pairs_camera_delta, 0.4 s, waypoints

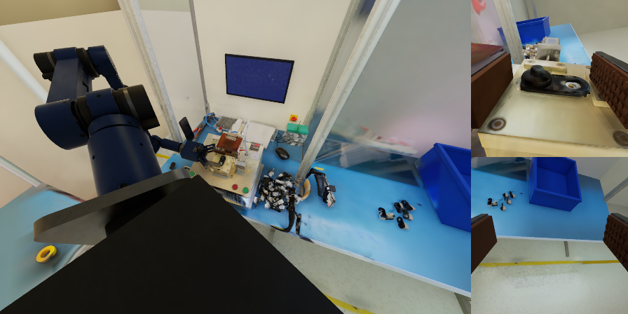R 615 151 -69, 54 1 84, 84 2 -54, 75. L -64 8 730, 96 26 -10, -27 81 -52, 59. Base. Head 45 47. Camera 753, 0 -68 -73

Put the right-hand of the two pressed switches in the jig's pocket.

R: position x=+0 y=+0 z=+0 rotation rx=+0.0 ry=+0.1 rz=-0.1 | L: position x=-20 y=-12 z=-7 rotation rx=+0.0 ry=-0.1 rz=-0.2 grip=-1 | base forward=+0 left=+0 turn_left=+0.0 | head pan=-0.1 tilt=+0.0
